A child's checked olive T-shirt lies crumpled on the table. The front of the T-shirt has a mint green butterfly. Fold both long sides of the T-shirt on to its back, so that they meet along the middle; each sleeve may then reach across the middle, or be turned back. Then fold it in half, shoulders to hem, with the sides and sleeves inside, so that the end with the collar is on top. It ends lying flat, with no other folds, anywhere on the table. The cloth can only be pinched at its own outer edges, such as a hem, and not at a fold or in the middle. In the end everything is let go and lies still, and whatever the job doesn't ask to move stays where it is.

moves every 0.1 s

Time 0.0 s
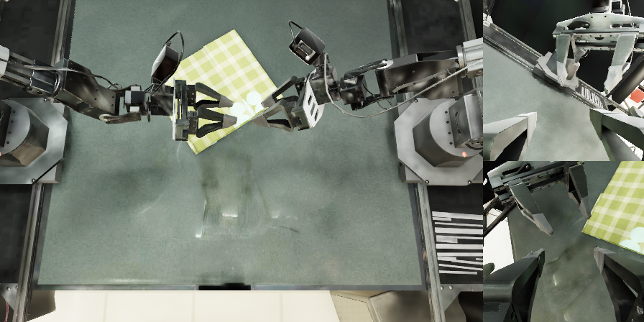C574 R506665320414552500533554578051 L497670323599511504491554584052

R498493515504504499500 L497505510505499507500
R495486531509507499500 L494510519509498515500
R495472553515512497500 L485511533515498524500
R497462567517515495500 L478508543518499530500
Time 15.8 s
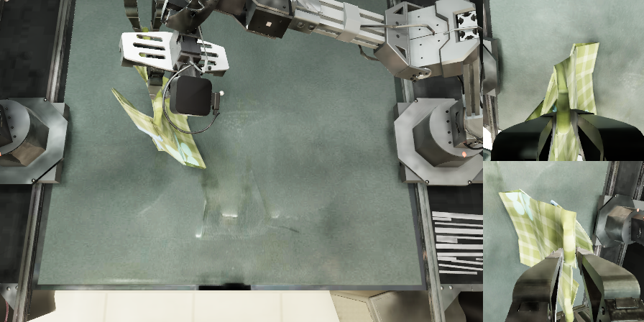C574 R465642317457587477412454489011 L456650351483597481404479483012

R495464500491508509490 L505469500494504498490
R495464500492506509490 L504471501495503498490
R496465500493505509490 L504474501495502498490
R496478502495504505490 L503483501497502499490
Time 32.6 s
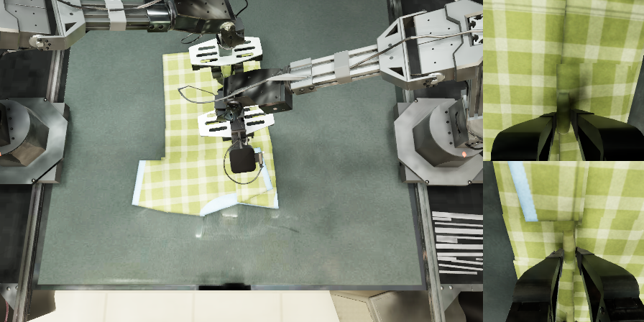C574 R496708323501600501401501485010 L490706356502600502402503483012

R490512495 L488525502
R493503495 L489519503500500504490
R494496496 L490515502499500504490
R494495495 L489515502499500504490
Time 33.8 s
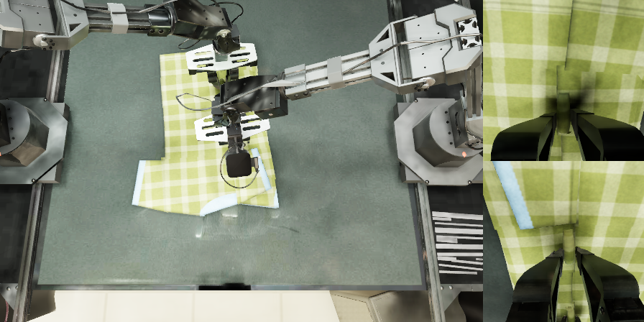C574 R494710322500600501401500485010 L487711357500600501401500483012

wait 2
R500499500500500499537 L501499500500500500536
R499499501500500500537 L501499500500500500536
R500500500500500499528 L501499500500500500527
R500501500500500500510 L501500500500500500508
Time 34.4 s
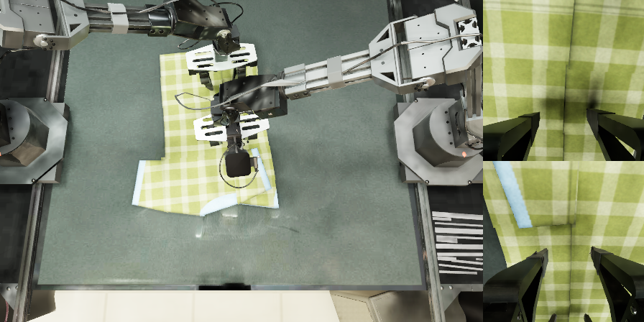C574 R494710322500600501401500485045 L487712357500600501401500483046

hold
hold
R502502500 L501498500
R501501500 L501498501
R502490500 L501487500
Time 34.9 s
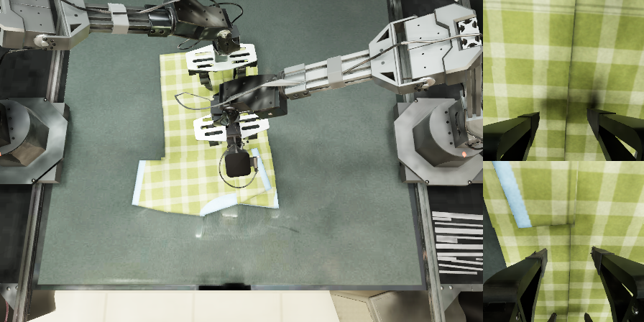C574 R494710322500600501401500485046 L487712356499600501401499483046

R501478500 L501474500
R505453501496500500500 L485463488501500498500
R509434500492500502500 L468457475501500495500
R515423502488499503500 L450467461501500494500
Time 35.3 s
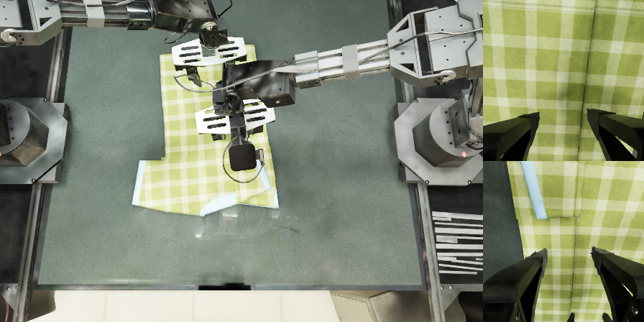C574 R497695320501600495401500484046 L479701353501600502402501482046

R521420505485500503500 L441479451501501494500
R524420506483500503500 L437488447501501494500
R525422505482500503500 L434491449501501495500
R524426505483500503500 L433492449501501495500
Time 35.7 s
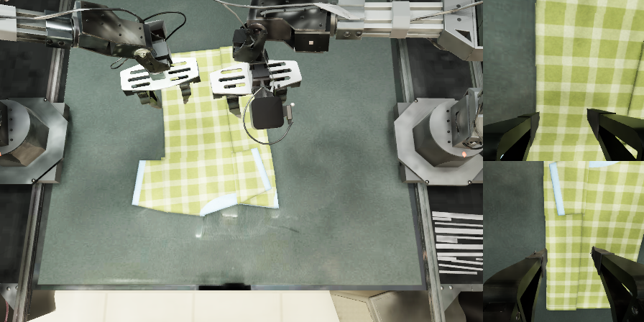C574 R506668322499597476401495484046 L458695336509600503402510482046

R523429504483500502500 L432493450501501496500
R519440503486500502500 L435495452501501496500
R516450503488499502500 L437497454500502497500
R509470502493499502500 L447499462500502498500
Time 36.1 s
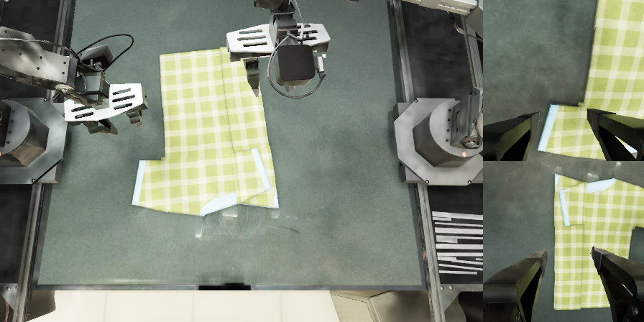C574 R513649322498592461402491485046 L437691320517598504403517482046

R503485502497499502500 L454501469501502499500
R500494501 L471504483
R499496501 L484506492
R499496501 L492508499501500503500
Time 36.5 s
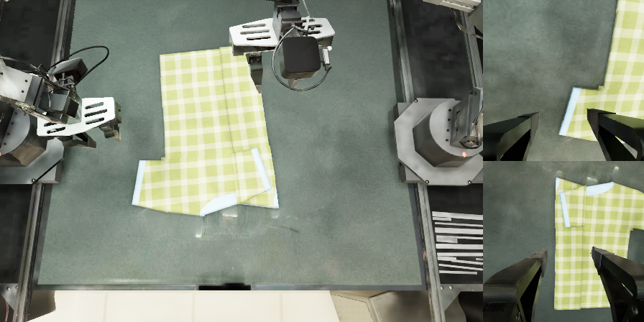C574 R513648322497592460402491485046 L430689314520598504404520483046

R499496502 L494507500500500503500
R500498501 L494507500500500503500
R500499502 L495507500500500503500
L496506499
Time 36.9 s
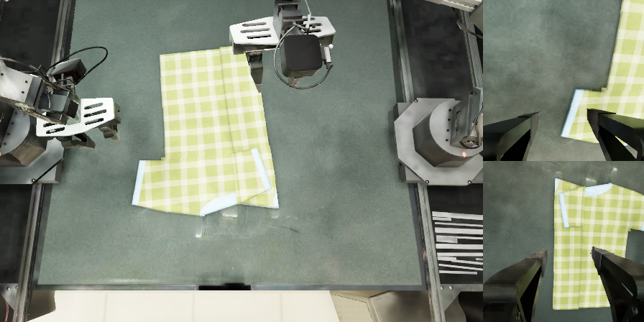C574 R513647322497591459402489484046 L428690314519598504403519483046

L497504500
L498503500
L499501499
hold
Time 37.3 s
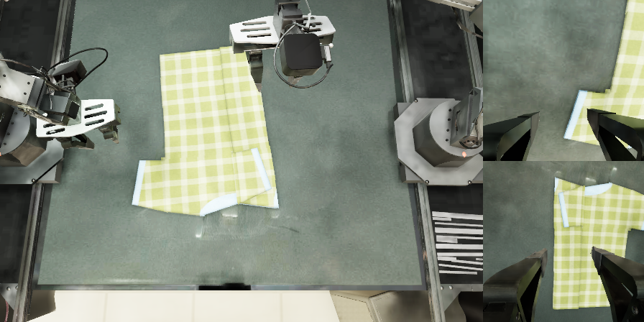C574 R513647323497591459402489484046 L428691314517598504403518483046

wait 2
R500508494500508499492 L512505504496501502500
R500515489500516498492 L524509508492503503500
R501527479500526496495 L542514517485501504500
R501536472500532496500 L555515521481501504500
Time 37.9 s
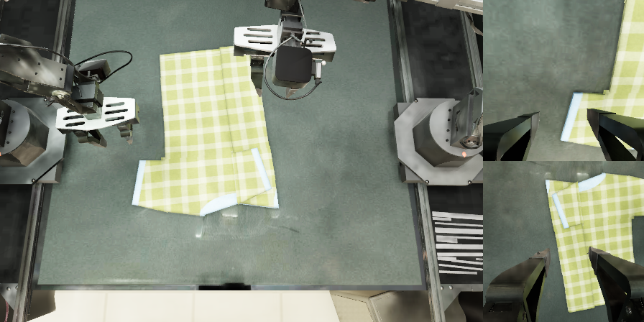C574 R513650321490591461400491503039 L433695316511599495401511488046

R502541468500535496500 L557516522481500504500
R502543468500536496500 L555514520482500503500
R502544469500536496500 L545510517485500502500
R502544470501536496500 L539506515488499501500
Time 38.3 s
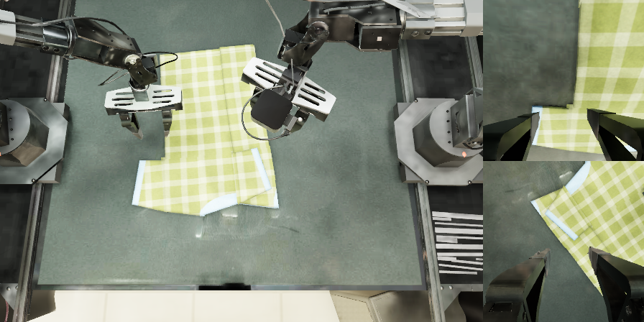C574 R512665309476592469416496554039 L451703322502596471401499490046

R503544470501536495500 L525500510493499500500
R503544470501535496500 L515496505497499499500
R504544470501535496500 L508493503
R504544471502535496500 L507493504500499497500
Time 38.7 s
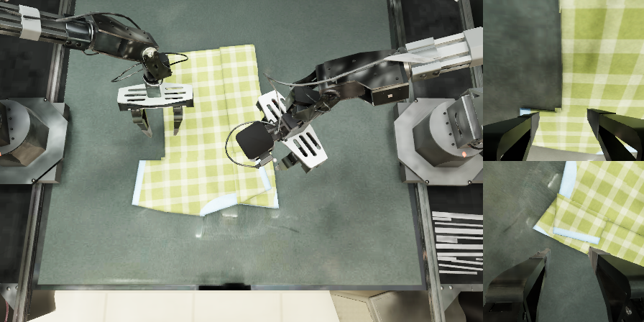C574 R512678300469593482451501587039 L454704323500594467401497490046

R504546471502535495500 L507493504501499497500
R504548471502534495500 L507493504501498497500
R504545474503530495500 L505494503
R505542477503526496500 L504495502
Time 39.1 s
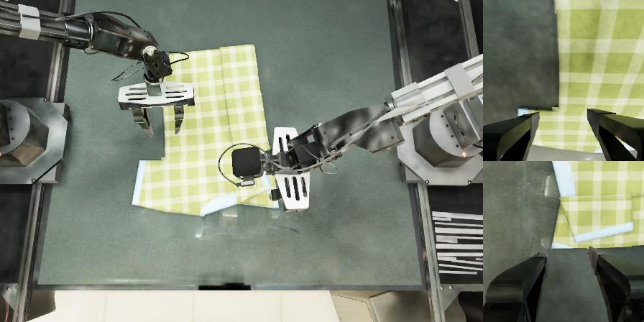C574 R513691290469595495495504600039 L455704324502594467401498490046

R504535482503521496500 L503495501
R503529486503517497500 L502497501
R502518491503508498500
R501510495
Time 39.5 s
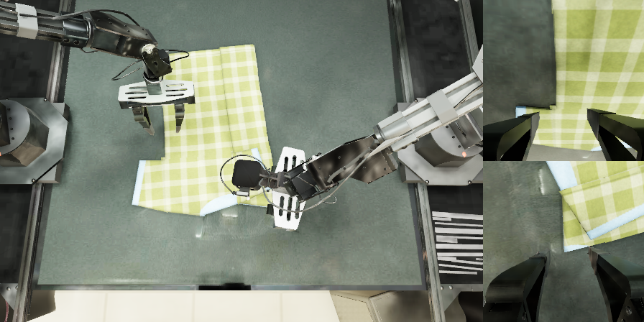C574 R514698286472596502515502599039 L456703324503595467401499489046

R500507498
R500506499
R500506498
R500505498
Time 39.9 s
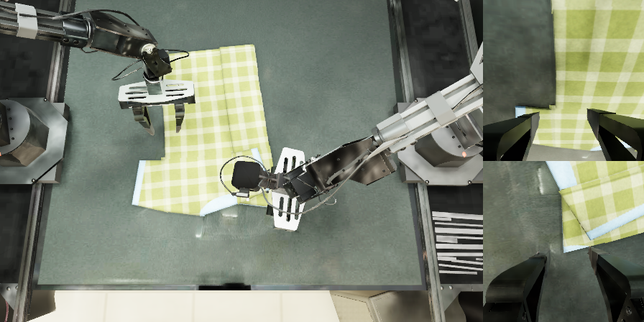C574 R514699286472596503515501599039 L456703324503595468401500489046

R500503497
R500502498
hold
hold
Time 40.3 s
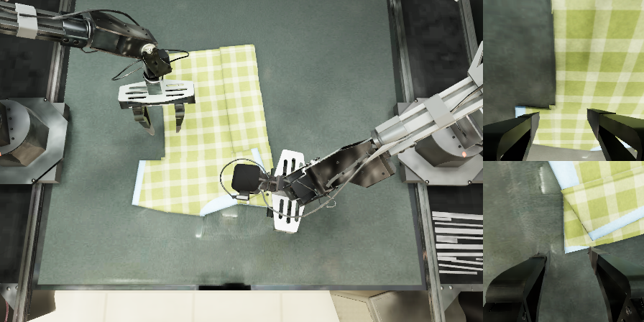C574 R514700285472596504514500599039 L456703324503595468401500489046

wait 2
R501513500500501500493 L500512501
R501526499500502500493 L500523500
R503532500 L497529499
R505532501501501499500 L494529498
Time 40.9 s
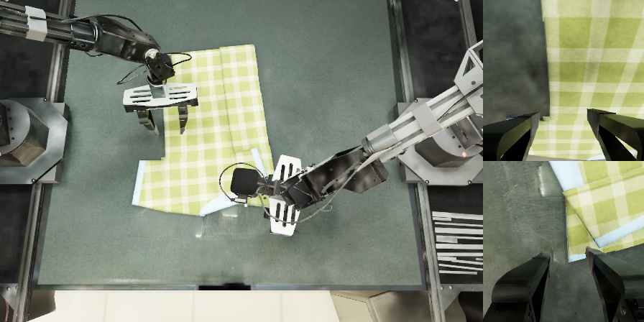C574 R513707284471596504517501599033 L458708325505595468401501488046

R505525502 L493525498
R506521502 L493522498
R506514503 L493515498
R506508503 L493509498
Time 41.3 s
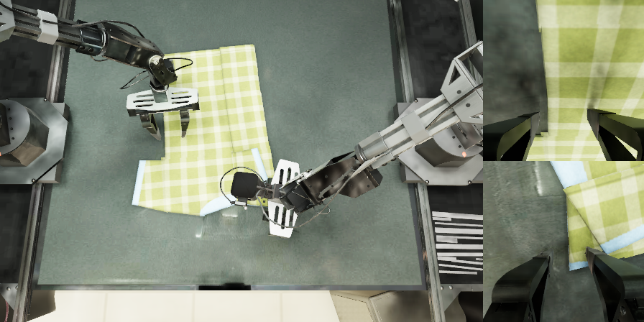C574 R512712284470595504517501599033 L458713325505595468401501487046

R506505503 L493506497
R507505503 L493506497
R507505503 L492506497
R507505503 L494505498
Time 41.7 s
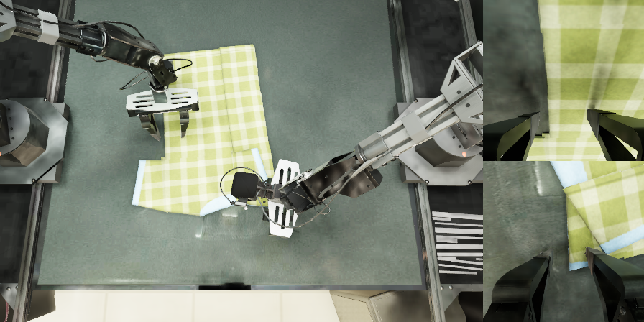C574 R512712284470595504516501599033 L457713325505595468401501488046

R505504503 L496504498
R506504502 L496503499
R505504502 L496503499
R504503502 L496503498
R505504502 L496503499
R504503502 L496503498
R504503502 L496503498
R504503502 L496503498
R504503502 L496503498
R504503502 L496503498
R504503502 L496503499
R504503501 L496503498
R504503502 L496504498
R504498502 L496498498
R504493502 L496493498
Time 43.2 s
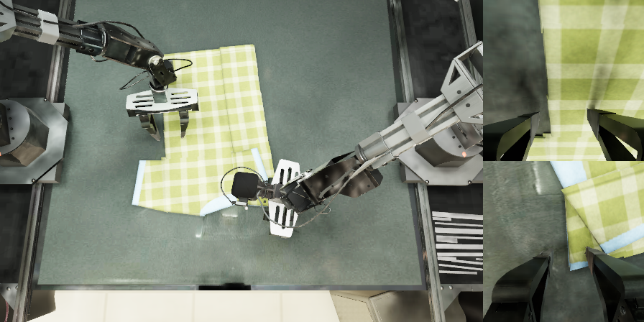C574 R513712285471596504517500599033 L457713325504594468401501488046

R504493501 L497493498
R502494501 L499495499
R499494500 L501495500
R499494499 L502495500
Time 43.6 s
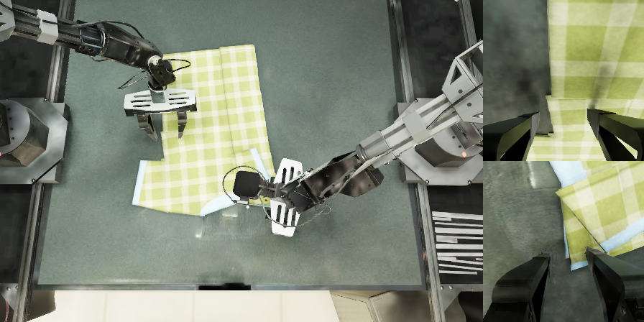C574 R514712285473596505518500598033 L455713324503594467401499489046

R498494499 L502495499
R499494499 L502495499
R498495500 L502496500
R498497500 L502498500
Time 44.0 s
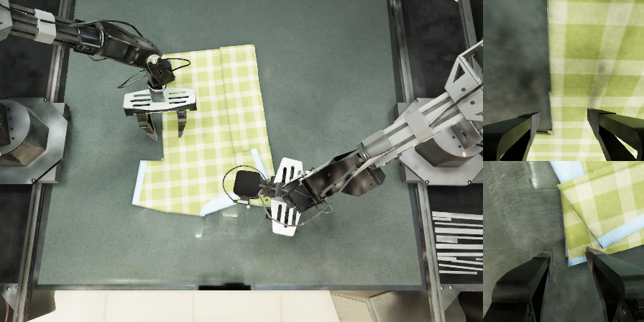C574 R514711285473596505517500599033 L456712325503594467401499488046

R498498500
hold
hold
hold
R500500500500501500467 L501499500500501500460
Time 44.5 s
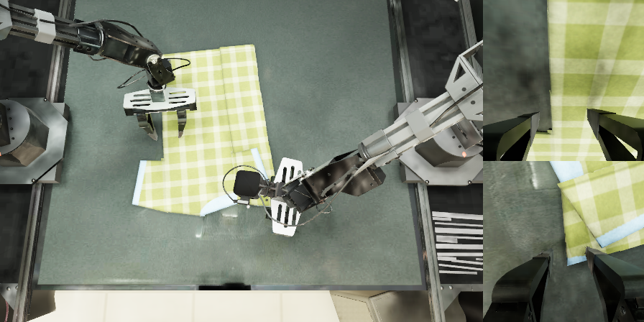C574 R514711285473596505517500599026 L456712325503594467401499488040

R500500500500500500467 L501500500500500500460
R500500500500500500481 L501500500500500499468
R500500500500500500488 L501499500500500499488
R499500500500501500488 L501499500500501499490
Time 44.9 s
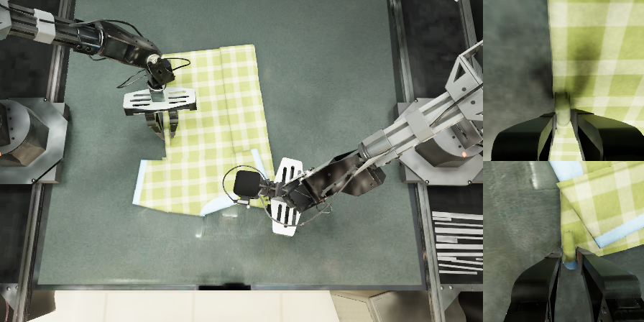C574 R514711285473596505517500599012 L456712325503595468401499488011

R500500499500501500488 L500500500500501500490
L500500501500500500490
hold
hold
hold
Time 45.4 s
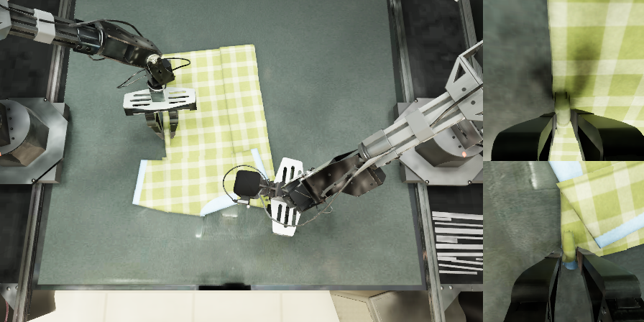C574 R514711285473596505518500598012 L456712325503595467401500488011

hold
hold
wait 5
L502487500499500508490
L505472500498500516490
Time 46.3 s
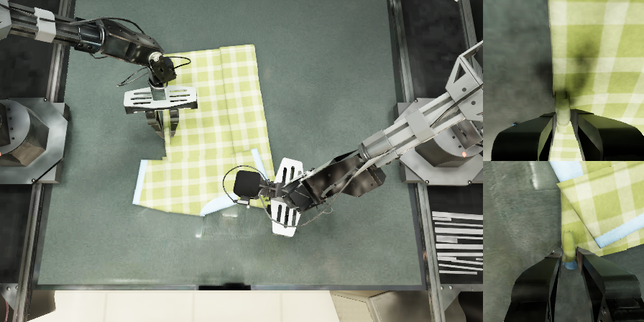C574 R514711285472596505518500598012 L456709325499594466401494488011

L511462501498501522490
L515459500498502525490
L523461501498502526490
L530464502498501525490
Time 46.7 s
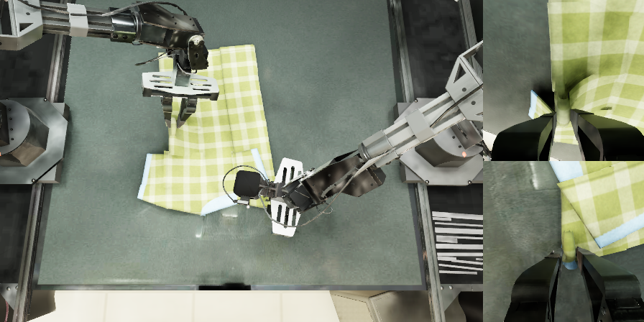C574 R514711285472596505518500598012 L463695326472589464407466489011

L536472503498501521490
L540477504499501517490
L544486504500500510490
L546493503500500504490
